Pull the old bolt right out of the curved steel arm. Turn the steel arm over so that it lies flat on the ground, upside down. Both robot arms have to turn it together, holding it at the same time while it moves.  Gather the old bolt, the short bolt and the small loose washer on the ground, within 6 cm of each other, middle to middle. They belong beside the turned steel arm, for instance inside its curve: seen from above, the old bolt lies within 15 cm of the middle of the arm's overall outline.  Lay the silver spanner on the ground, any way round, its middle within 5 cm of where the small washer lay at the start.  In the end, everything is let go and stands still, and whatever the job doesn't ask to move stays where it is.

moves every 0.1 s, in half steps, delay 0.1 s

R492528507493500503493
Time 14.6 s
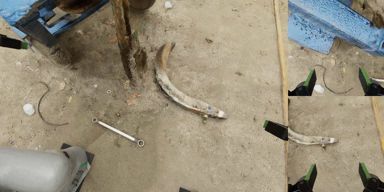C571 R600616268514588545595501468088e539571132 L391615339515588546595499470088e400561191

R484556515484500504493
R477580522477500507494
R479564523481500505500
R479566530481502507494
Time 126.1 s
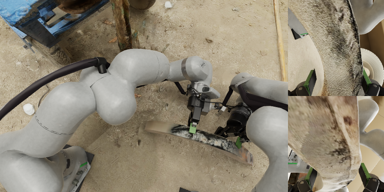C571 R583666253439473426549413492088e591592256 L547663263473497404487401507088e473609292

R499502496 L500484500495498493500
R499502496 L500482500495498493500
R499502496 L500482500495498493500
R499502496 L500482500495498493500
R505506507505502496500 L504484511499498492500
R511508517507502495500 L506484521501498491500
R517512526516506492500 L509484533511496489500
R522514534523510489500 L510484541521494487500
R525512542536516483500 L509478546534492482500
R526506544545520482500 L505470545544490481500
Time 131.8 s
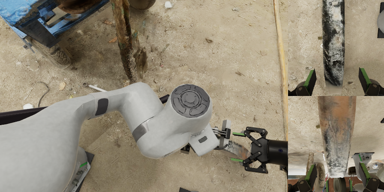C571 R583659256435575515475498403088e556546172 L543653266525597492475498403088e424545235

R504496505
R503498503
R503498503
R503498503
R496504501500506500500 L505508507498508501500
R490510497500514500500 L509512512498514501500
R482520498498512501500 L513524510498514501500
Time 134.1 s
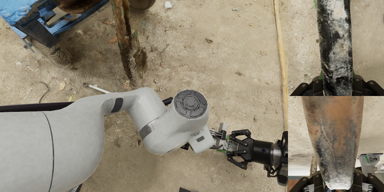C571 R576667258436574521468499405049e555546171 L545665267524597491470498405047e432546241

R488512498 L507504497
R488512498 L507504497
R488512498 L507504497
R488512498 L507504497
R492486497 L506478498
R494462496 L504452499
R494440496 L504430499
R494418496 L504408499
R502396506 L512388508
R512376519 L523368519502500493490
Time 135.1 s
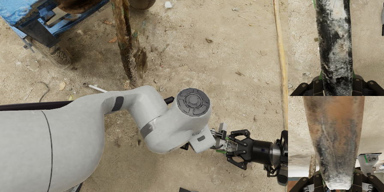C571 R576665257436575518468496405048e555547170 L545663267520597488469495405047e431546241

R527384547 L537374545505498491490
R538400569504496499490 L548390567505498490490
R546420585504494500490 L556408581505496491490
R551436596503494501490 L560424592503494492490
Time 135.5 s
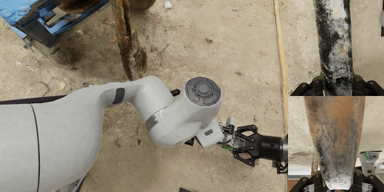C571 R581657264438576519469499405048e556546173 L549656273522597490469497405047e433547244

R552450600501494504490 L561436594502494495490
R555456605501494504490 L565440599502494495490
R556456609502494506490 L566440603502494495490
R555454605504494505490 L565438599504494494490
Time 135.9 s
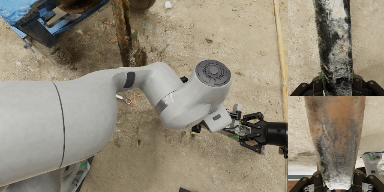C571 R588657276438577518470498405048e563545185 L556657285521597490470497405047e439549250

R555450607504492505490 L566434601503494492490
R553448608505492507490 L565430599503492492490
R551444602505492507490 L561426594504492494490
R551444602505494507490 L562424596504494494490
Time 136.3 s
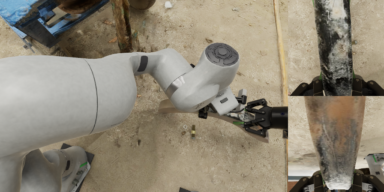C571 R594658287439577517472498404048e568545197 L562658295522597491472497404047e445553257

R551442602505494507490 L563424595504494494490
R550442599505494507490 L562424592504494494490
R550442600505494507490 L563424593504494494490
R549442601505492507490 L561424594504494494490
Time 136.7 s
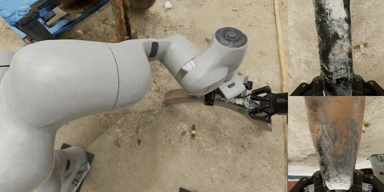C571 R602658301438577516473499404048e574549211 L570658308522597492473498404047e452559265

R548442599505492507490 L560424592504494494490
R545454598505492507490 L559436591504494494490
R545468598505494507490 L559448591504494494490
R535468577505494507490 L548450572504494494490
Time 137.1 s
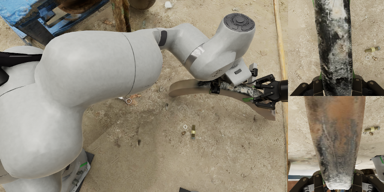C571 R608659311438577516475499403048e579553220 L576659319523597493475499403047e458565270

R527476563505494507490 L540456557504494494490
R519478548504496509490 L535458544504496494490
R511480534506496509490 L525460531504496494490
R506480526506496509490 L520460522504498494490
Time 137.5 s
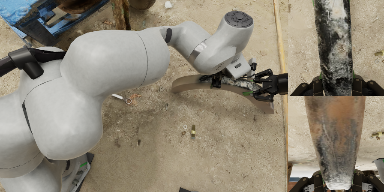C571 R612665318438577514476499403048e582558228 L580665325523597493477498403047e462571275

R501470519506498509490 L515456516504498494490
R498468518505498507490 L512460515504498494490
R498476518505498507490 L511468513504500494490
R498482518505498507490 L511474513504500494490
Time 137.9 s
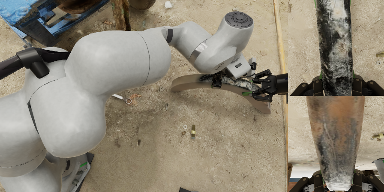C571 R612667318437576514476499403048e583559230 L580665325523597493477498403047e463572275

R498488518505498507490 L511480513504500494490
R498494518505498507490 L511484513504500494490
R498500518505498507490 L511490513504500494490
R498506518505498507490 L511496513504500494490
R498510518505498507490 L511502513504500494490
R498510518504498505490 L511502513504500494490
R498510518504498505490 L511502513504500494490
R498510518504498505490 L511502513504500494490
R498510518504498505490 L511502513504500494490
R498510518504498505490 L511502513504500494490
R498510518504498505490 L511502513504500494490
R500510517504498505490 L511502513504500494490
R500510517 L511502513504500494490
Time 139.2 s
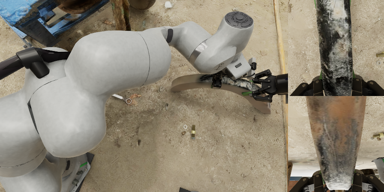C571 R612667318436575515477499403048e584560230 L580665325523597493477498403047e463572275

R500512517 L511502513504500494490
R500512515 L511502513504500494490
R501512514 L511502511504500494490
R501512514 L511502511504500494490
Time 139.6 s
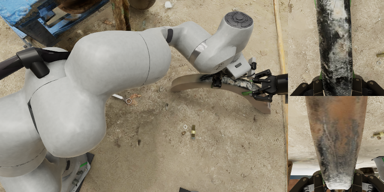C571 R612667318435574515477499403048e584560230 L580665325523597493477498403047e463572275

R498506507 L504500505501500497490
R497500499499500498490 L497498499500500500490
R497500499499500498539
R497500499499500498539
R497500499499500498539
R500502494499500496533
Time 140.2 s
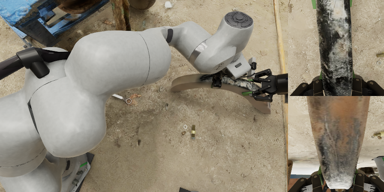C571 R612666319434574516477501403066e584560230 L580665325523597493477498403047e463572275

R502504488497500497521
R503504486497500497509
R503502486
R503502486
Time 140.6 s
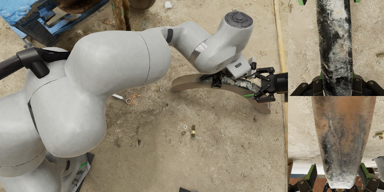C571 R612666320435574516477501403087e584560230 L580665325523597493477498403047e463572275

R503502486
R503502486
R503502486
R503502486
R503502486
R509494484499502496500
R517486483501504497500
R521478481511506496500
R522472480520508496500
R521470477535514495500
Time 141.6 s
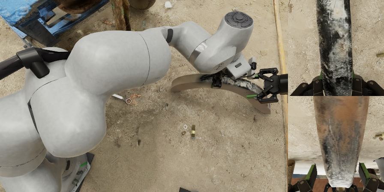C571 R616665318438575522474507404087e584558227 L580665325523597493477498403047e463572275

R516466474546518497500
R511470468551522497500
R508470460552522497500
R502478461554524496500
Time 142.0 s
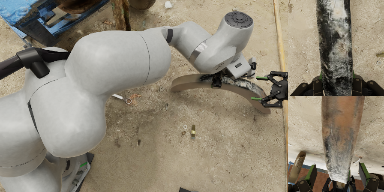C571 R620662316442569542467527410087e582554220 L580665325523597493477498403047e463572275

R497484465554524494500
R491492467554522494500
R492496469551522493500
R493498471553522492500
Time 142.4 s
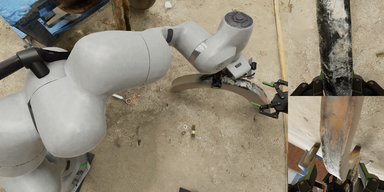C571 R621662311451554568458554427087e580550212 L580665325523597493477498403047e463572275

R494500474553524492500
R495502476553524492500
R493500481554522494500
R494498485555522493500
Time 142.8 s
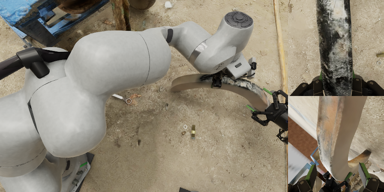C571 R620664308461538584454571446087e580550210 L580665325523597493477498403047e463572275

R497502488555522493500
R503510492555522491500
R507518495553524492500
R508520499551522493500
